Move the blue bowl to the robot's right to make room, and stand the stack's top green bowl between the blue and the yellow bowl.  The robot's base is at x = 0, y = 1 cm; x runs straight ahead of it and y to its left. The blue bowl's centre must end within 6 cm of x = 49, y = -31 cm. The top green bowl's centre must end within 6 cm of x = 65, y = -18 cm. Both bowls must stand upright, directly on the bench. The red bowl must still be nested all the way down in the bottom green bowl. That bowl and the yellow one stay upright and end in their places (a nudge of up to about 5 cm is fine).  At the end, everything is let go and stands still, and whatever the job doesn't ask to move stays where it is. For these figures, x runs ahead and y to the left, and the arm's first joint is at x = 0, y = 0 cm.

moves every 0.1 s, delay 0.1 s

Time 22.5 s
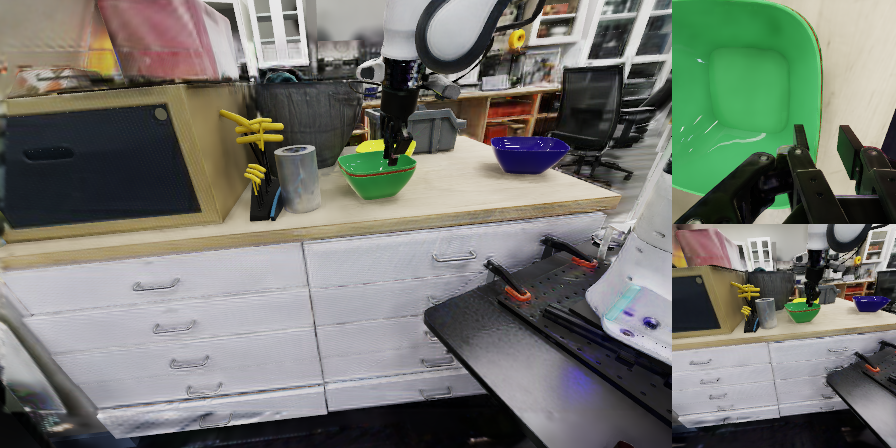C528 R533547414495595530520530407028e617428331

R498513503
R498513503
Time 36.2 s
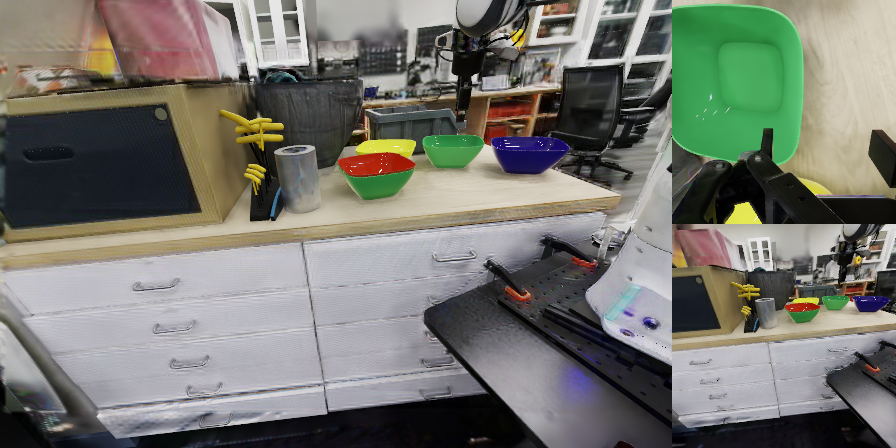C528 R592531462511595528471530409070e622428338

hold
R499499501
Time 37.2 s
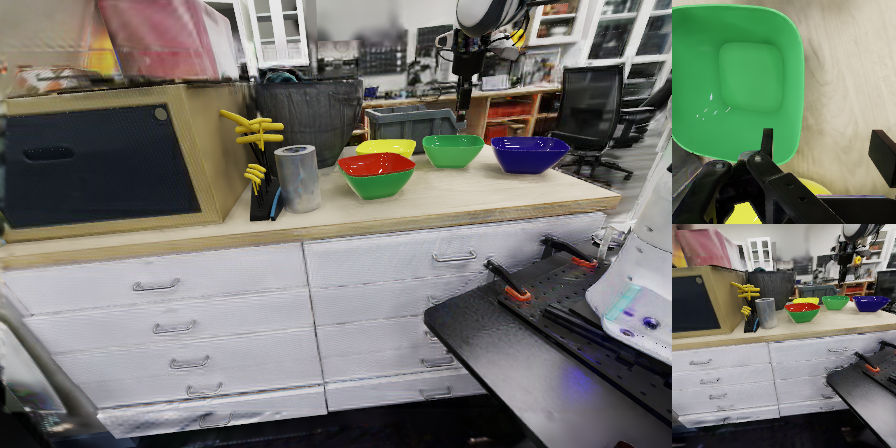C528 R592531462510595528471530409070e622428338

hold
hold
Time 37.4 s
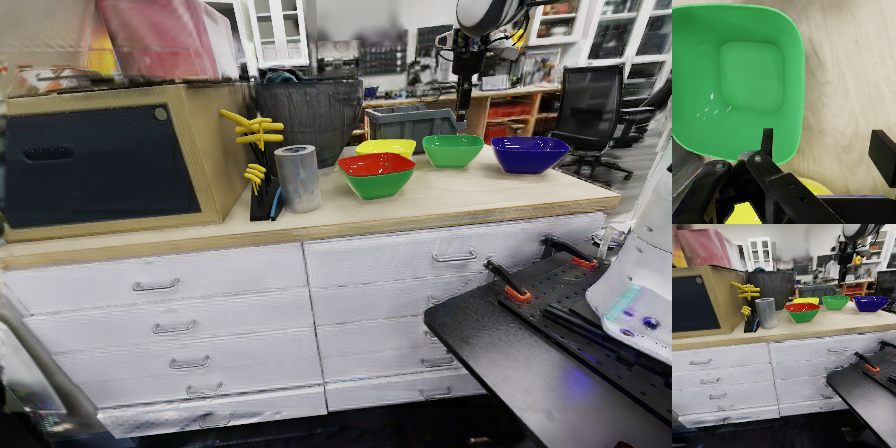C528 R592531462510595529471530409070e622428338

hold
hold
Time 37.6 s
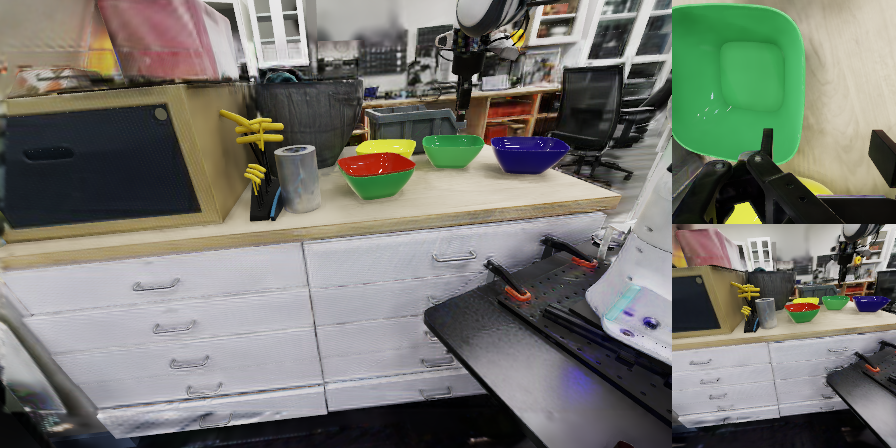C528 R592531463510595529471530409070e622428338

done
